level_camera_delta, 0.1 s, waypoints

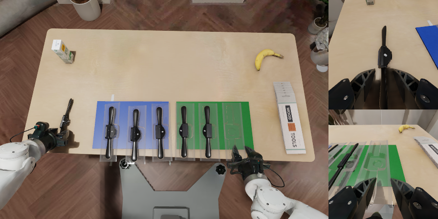R 284 822 89, -1 66 75, 100 3 -1, 33. L -440 842 165, 9 84 54, 99 0 -16, 42. Camera 854, -1 96 29, 100 1 0

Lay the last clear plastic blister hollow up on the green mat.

R500500500500500500513 L500500500500501500458
